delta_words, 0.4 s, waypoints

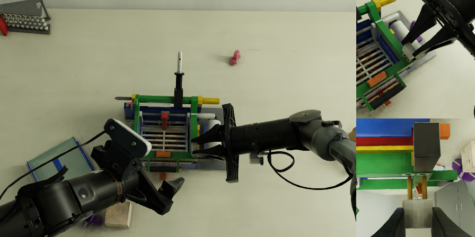R 72 723 265, -88 48 0, -1 0 -100, 23. L -16 623 189, 56 69 46, 75 -20 -62, 99. Camera 849, 3 91 42, 100 -4 0

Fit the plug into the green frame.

R right 1 down 15 away 2 tipright 1 close 23 L right 0 tipaway 0 open 1
